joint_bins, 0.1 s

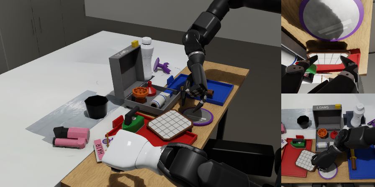R joints -97 -16 121 15 -80 -5 -45, 362 76 55, 22 53 -82, -94 35 -2, 45, tips 22 63 204, 17 127 203, 3 68 134, -20 76 137, -43 84 138. L joints -1 36 31 -10 18 -5 -39, 385 402 108, 48 -68 -56, 88 34 33, 0, tips 7 99 181, 9 123 176, 20 97 133, 42 104 129, 65 111 125. Camera 57 906 578, 45 -76 -48, -86 -51 1

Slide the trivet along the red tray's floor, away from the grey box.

132 130 129 131 127 130 128 135 128 128 128 128 128 128 128 128 128 128 128 128 128 128 128 128 128 128 128 129 127 129 107 128 125 129 128 134 130 128 128 128 128 128 128 128 128 128
